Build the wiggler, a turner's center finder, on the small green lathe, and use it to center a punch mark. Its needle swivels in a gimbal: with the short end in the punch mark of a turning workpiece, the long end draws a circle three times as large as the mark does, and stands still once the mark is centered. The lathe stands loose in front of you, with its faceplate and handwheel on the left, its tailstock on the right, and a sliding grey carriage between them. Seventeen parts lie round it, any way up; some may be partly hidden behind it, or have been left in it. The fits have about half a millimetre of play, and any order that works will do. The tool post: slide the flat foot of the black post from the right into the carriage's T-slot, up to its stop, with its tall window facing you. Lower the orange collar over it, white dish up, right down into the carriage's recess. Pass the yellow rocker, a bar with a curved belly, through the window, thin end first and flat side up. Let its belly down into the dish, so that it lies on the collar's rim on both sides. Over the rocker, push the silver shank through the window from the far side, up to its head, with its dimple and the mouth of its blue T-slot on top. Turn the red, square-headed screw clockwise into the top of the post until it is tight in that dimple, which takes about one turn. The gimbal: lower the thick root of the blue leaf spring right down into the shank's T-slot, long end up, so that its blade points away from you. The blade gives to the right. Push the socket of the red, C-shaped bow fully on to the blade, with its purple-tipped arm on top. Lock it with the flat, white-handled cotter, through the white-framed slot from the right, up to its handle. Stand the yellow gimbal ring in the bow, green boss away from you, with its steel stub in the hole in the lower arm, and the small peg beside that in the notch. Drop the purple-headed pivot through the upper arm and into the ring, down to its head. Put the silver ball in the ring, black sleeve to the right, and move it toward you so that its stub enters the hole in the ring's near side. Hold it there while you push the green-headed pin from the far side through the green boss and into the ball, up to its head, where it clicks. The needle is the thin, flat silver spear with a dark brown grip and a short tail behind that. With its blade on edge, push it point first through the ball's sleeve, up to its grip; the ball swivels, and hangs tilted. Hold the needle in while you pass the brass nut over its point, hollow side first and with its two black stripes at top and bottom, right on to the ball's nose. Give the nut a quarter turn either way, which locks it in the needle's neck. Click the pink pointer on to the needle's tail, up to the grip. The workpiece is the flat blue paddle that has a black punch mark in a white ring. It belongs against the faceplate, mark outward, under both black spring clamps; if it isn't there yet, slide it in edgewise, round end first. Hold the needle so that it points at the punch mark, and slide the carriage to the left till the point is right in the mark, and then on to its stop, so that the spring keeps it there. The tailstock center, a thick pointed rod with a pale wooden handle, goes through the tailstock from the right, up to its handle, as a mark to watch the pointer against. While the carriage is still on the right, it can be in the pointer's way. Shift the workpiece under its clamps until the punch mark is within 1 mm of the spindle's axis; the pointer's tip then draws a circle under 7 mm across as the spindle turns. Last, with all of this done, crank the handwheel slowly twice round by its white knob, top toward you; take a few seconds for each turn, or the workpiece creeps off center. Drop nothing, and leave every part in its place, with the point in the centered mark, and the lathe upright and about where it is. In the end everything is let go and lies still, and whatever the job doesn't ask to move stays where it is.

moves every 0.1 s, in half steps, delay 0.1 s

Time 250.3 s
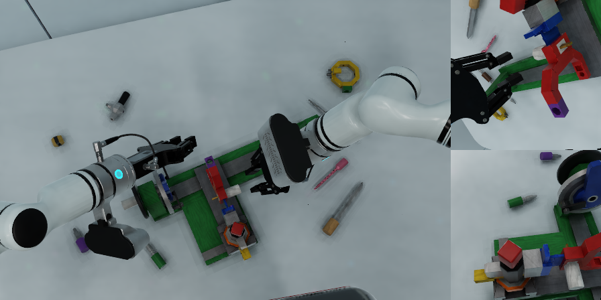C574 R510741306451586487475500597025e595659288 L480728320557564551420557517025e408654234

R554506527500532500495
R547508522500524498500
R545508519500522500500
R554506529500532500500
R547508520498522498500
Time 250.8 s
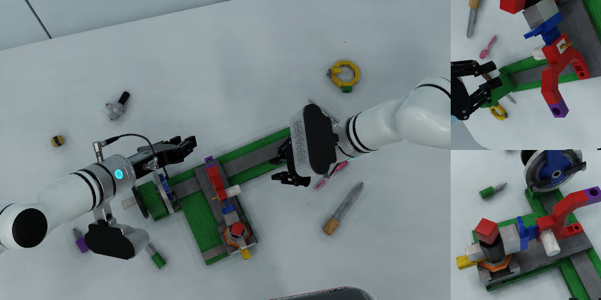C574 R521742312449586499500501600021e605659281 L480728320557564551420557517025e408654234

R545506519500522500500
R554506527500532500500
R570514531498538498500
R564510532500538500500
R557510534500538500500
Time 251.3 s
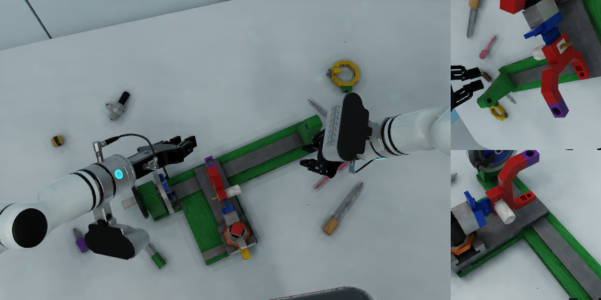C574 R533744318451586511524501597021e612658274 L480728320557564551420557517025e408654234

R554512531498536498500
R547510534500536498500
R543510535500536500500
R537510532500536500500
R535512534500536500500
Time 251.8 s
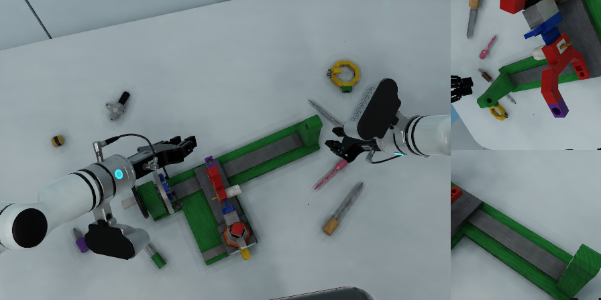C574 R546746328458587526555501583021e615660267 L480728320557564551420557517025e408654234

R531512533500536500500
R531512531498536500500
R526512530498536500500
R525514532498536500500e468536487
R521514534498536500500
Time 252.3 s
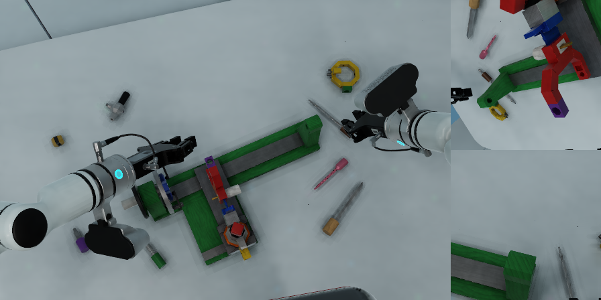C574 R555748337470587539580501560021e611666264 L480728320557564551420557517025e408654234

R518516529498538502500
R513512532500534502500
R513512534498534500500
R505508519498520500500
R499506518500516500500
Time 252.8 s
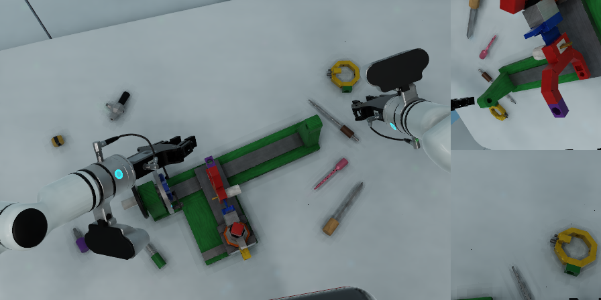C574 R561751347484587546595501531021e602673264 L480728320557564551420557517025e408654234

R509508522500524500500
R507508521498522500500
R498506510498512502500
R498504510500510500500
R502504511500512500500
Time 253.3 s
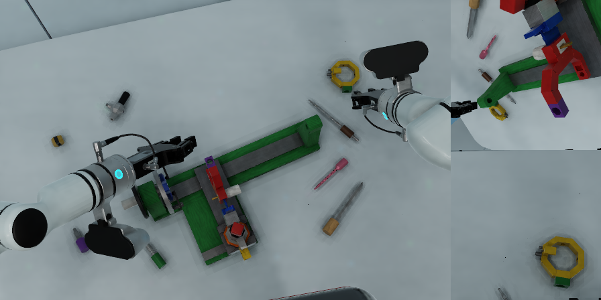C574 R563753351491588548599501515021e597675267 L480728320557564551420557517025e408654234

R502504512500512500500
R504504513498512500500
R502506511498512502500
R500504510500512502500
R499504504500506500500
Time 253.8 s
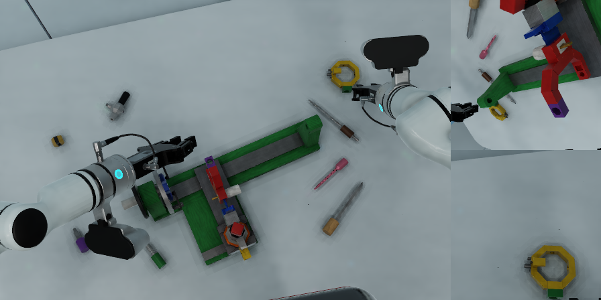C574 R564753354496588548600502506021e594675269 L480728320557564551420557517025e408654234

Re501496506
Re505494507
hold
R502498502
hold
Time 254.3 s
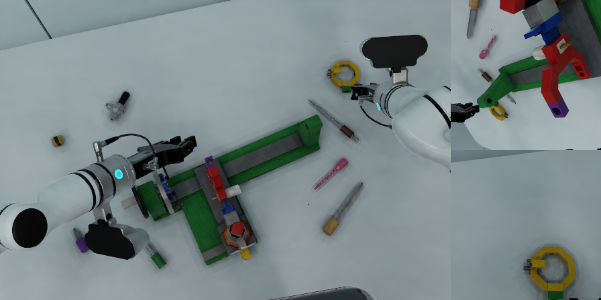C574 R564754354497588548600501504021e593675270 L480728320557564551420557517025e408654234

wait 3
R500516522
R499530542
R495518532
R490514527
R493520529500502502500
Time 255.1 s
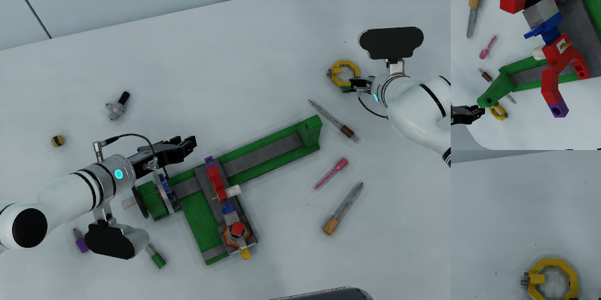C574 R564758360497588548600501504021e590673275 L480728320557564551420557517025e408654234

R493518531
R491510519
R492510513
R494514511e489490518
R494514511e489490518
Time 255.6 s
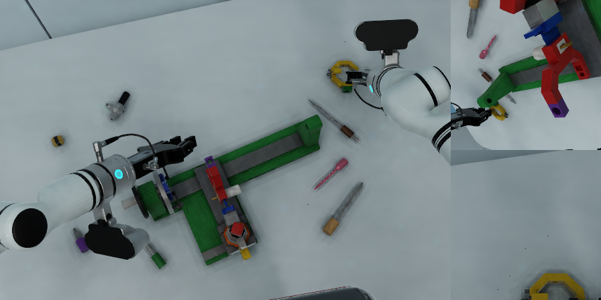C574 R563763365497588547600502503021e585671280 L480728320557564551420557517025e408654234

R500506512
R502506511
R498510510
R497512508
R493510505
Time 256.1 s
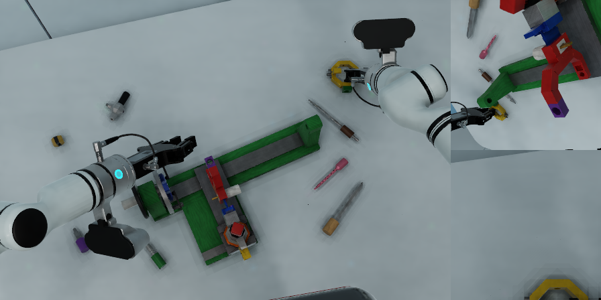C574 R564765367497588548600501503021e583670283 L480728320557564551420557517025e408654234

R495504503
R496500501
R496500501500498500480
R498500502500498500480
R498500502500500500491
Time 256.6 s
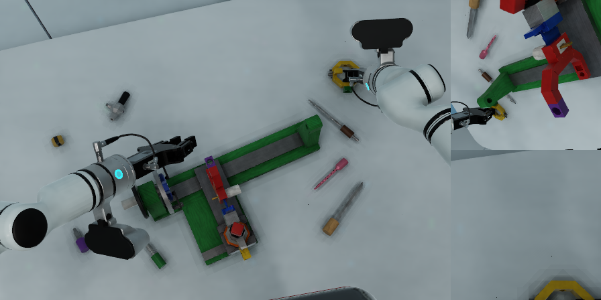C574 R564766368497588547600502503009e581669283 L480728320557564551420557517025e408654234

R498500500500500500492
R498500500500500500492
hold
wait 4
R496472497500498500492 L490476488494502487500
R493442495502496500492 L479450478490504472500
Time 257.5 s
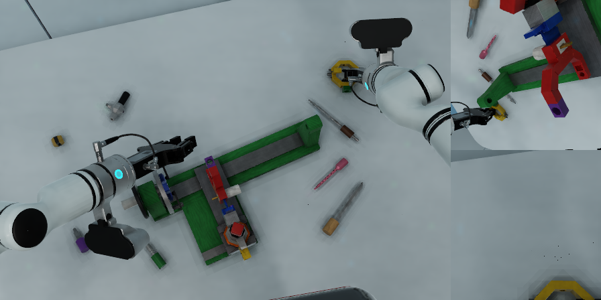C574 R562764367497588547600502503009e583670283 L480725320560563550422560519025e407654233

R474440498510482504492 L474444472485502465500
R457456491512468504492 L477446468485502465500
R445466489511466508492 L480444471487504468500
R442466495515466508492 L478444470487504468500
R442466495515466508492 L486466484491502480500
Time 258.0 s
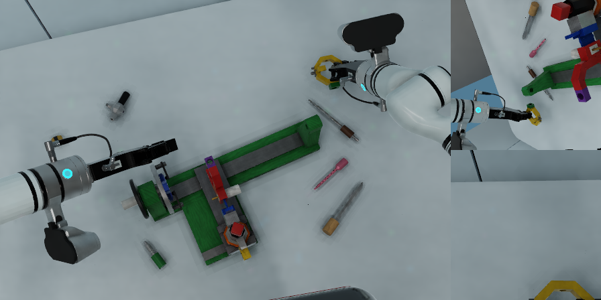C574 R551753366481583552596505527009e591670278 L474712313576549542442580513025e407656228

R441468491513466508492 L497490493497500493500
R442466493513468508492e516498490 L502498498
R443466491513466508492e513498494
R439466486513468510492
R442466483513468510492
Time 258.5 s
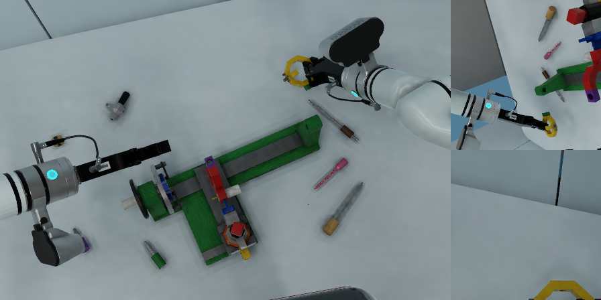C574 R534745363458575551582506557009e596670276 L473709312579546541446584511025e406655228

R445466479513466510492
R447466477513468510492
R471478489507484505492
R472480483507484505492
R456472469511470506492
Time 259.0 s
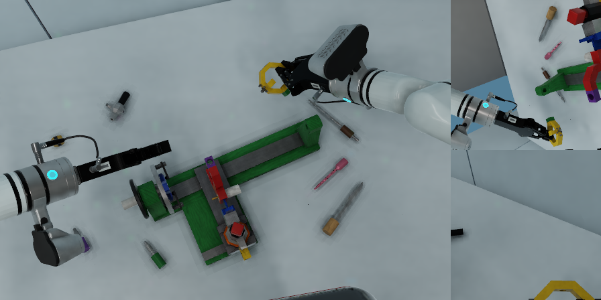C574 R520737357439566545561503579009e599667277 L473709312579545541446584511025e406655228

R469480477505482507492
R474482476505484505492
R461476463511472506492
R465482466505480507492
R467484464503482507492
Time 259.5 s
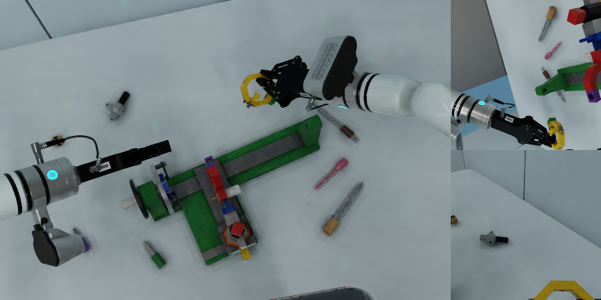C574 R510731349428559535543499590009e599668276 L473709312579545541446584511025e407655228

R461478453509474506492
R464480458505478507492
R466480458505478507492
R461476451509474506492
R466480458507478505492
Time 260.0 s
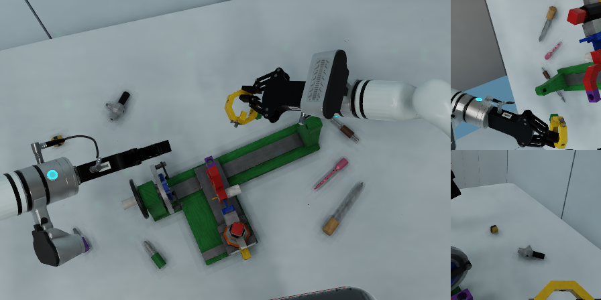C574 R502726340419554524524493597009e598669275 L473709312579545541446584511025e407655228

R466478460507478507492
R464478460507478507492
R464480458505480505492
R479488476504488503492
R483490481504488503492
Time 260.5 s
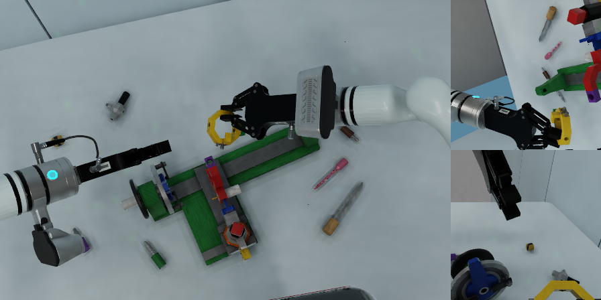C574 R494722330414549512507488599009e595670276 L473709312579545541446584511025e407655228

R483490479504488503492
R483488479504490503492
R484490483502492502492
R486492486502492502492
R490494488502492502492
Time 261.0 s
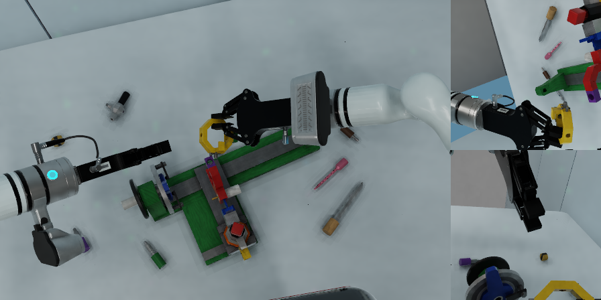C574 R490719325412547505497484599009e594670277 L473709312579545541446584511025e407655228

R491494491502494502492
R491494491
R492494489502496502492
R493496491502494500492
R497500493
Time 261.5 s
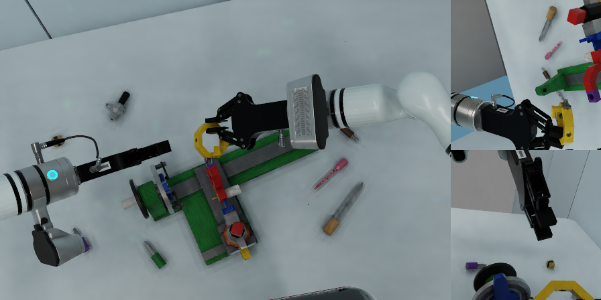C574 R489718323411546502493483598009e593670277 L473709312579545541446584511025e407656228

hold
hold
hold
L522514500
L543528499500502502500
L535522496
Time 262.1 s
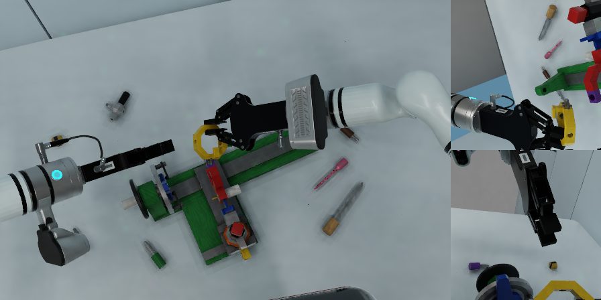C574 R488718323411546501493483598009e592670278 L477712312579546540446583511025e407657228

L528514500
L530518501502502502500
L535520497
L520510501
L516508503
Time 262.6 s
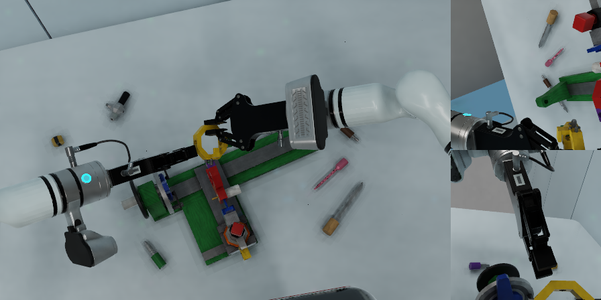C574 R488718323411546501493483598009e592670278 L483715312579546540445583512025e410660229

L515508505
L517510505
L514508504
L512506504
L510506504
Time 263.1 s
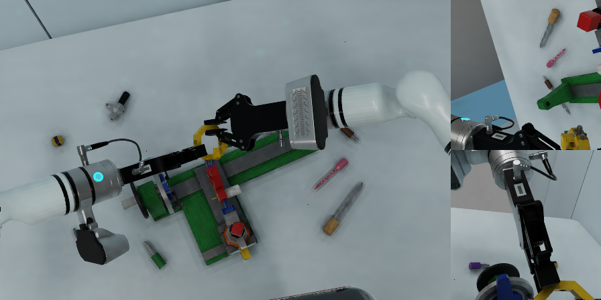C574 R488718323411546501493483598009e592670278 L486717313579546540445583513025e412661230

L509508506
L511508506
L508504503
L504502501
hold
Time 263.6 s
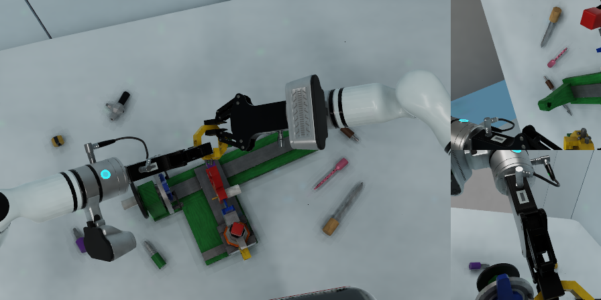C574 R488718323411546501493483598009e592670278 L488718314579546540446583513025e413662232

L500502500500500500475
L500502500500500500475
L502500500500500500487
L500500500500500500489
L500500500500500500489
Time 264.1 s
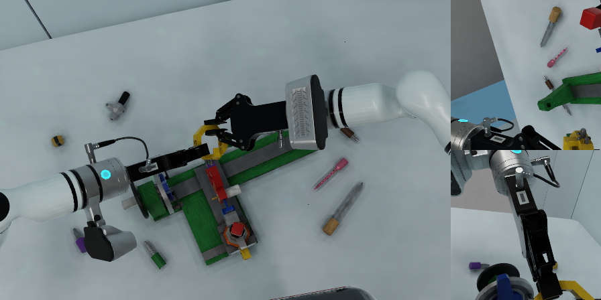C574 R488718323411546501492483598009e592670278 L488718314579546540446583513012e413662232

L500500500500500500489
hold
hold
hold
hold
R500498500500500500514
R500498500500500500511
R500500500500500500508
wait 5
R522488500
R545476499
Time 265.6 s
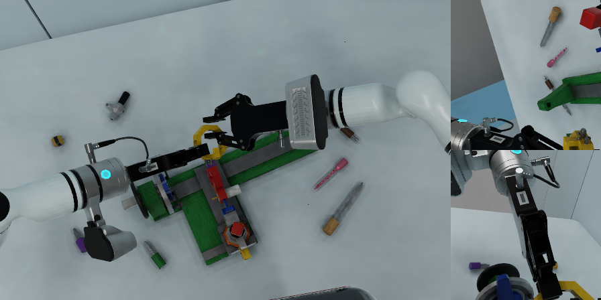C574 R489717322411546501492483598019e593670278 L488718314579546540446583513012e413662232

R556474505505496495500
R552480506510492489500
R529486507507494493500
R515492508512490490500 L500496500513504510490
R509496509517482482500 L498490500523506520490
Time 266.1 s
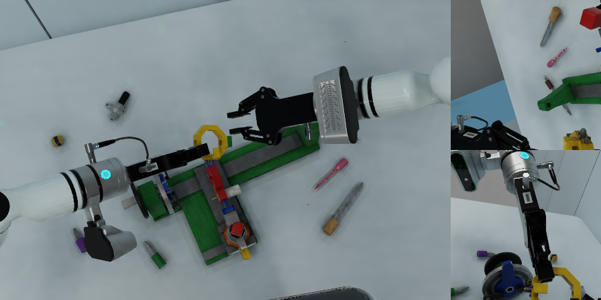C574 R499713323414551499485478596019e599664280 L489718314579546540444581516012e412662231

R506494511522478479500 L492490499529506523490
R506492513522478479500 L490492500529504523490
R508494511522478479505 L490494498527504523490
R508494511522478479505 L490494500528504525490
R508494511522478479500 L490496500528504525490
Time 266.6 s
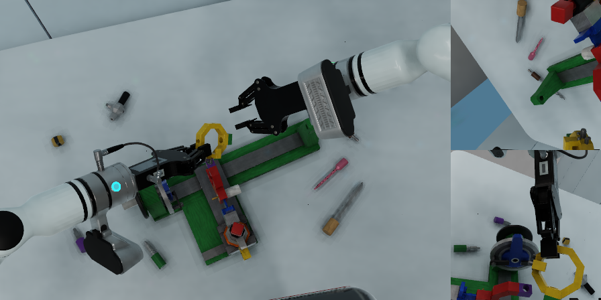C574 R501712325425566494464467587022e597656289 L489715314572550548432563537012e409660226

R506492513522478479500 L492494499529506523490
R506492513522476479500 L492496501529506523490
R506492513522476479500 L492496501527504523490
R508492513522478479500 L492496501529504523490
R508492513521480481500 L492498501529506523490
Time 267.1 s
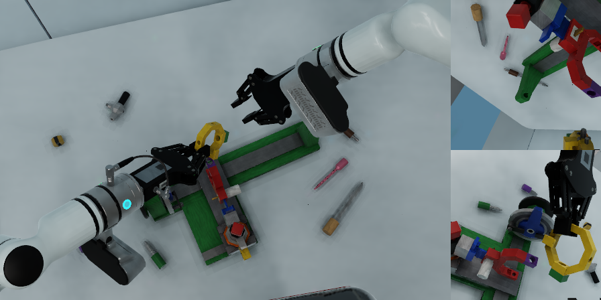C574 R503711328442581494439461569023e592647297 L488714314564550559423533555012e407658221

R503494509514488488500 L492500499516504515490
R500496502505496497500 L494498501518502515490
L494498501525504520490
L498500498529508523490
L498500500529506521490
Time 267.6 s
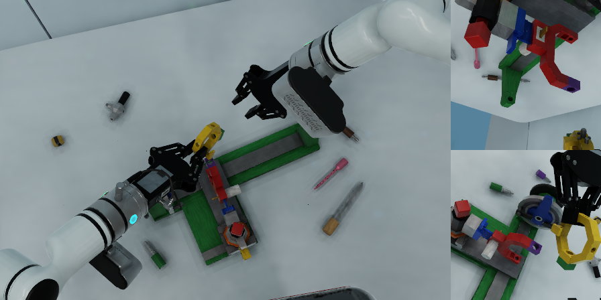C574 R503710329446584496433460563023e590644299 L487714313559548565423510562012e407659217

L498500500529504521490
L500502500527504521490
L500502500527506521490
L498502498527506521490
L496506497527504521490
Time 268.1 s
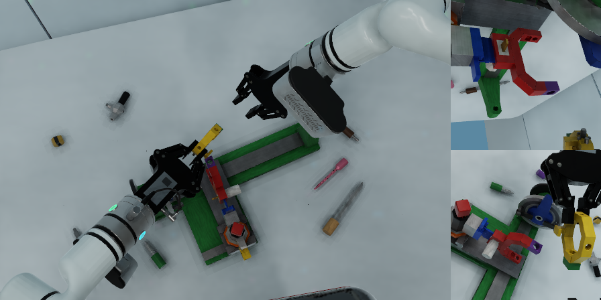C574 R503710329446584496433460563023e590644299 L486714313553540574429474565012e413666209

L498508500527504521490
L500504500517502511490
hold
hold
hold
